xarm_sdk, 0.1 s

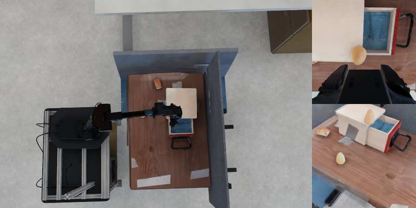R 379 44 181, 1 -2 -100, 4 -100 2, 51. Camera 313 -104 1475, 0 16 -99, 100 0 0
arm.set_servo_cartesian([378.6, 44.1, 180.7, 179.0, -0.6, 2.2])
arm.set_gripper_position(850)

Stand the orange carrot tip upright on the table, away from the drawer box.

arm.set_servo_cartesian([378.2, 50.0, 177.7, 179.7, 0.3, 2.0])
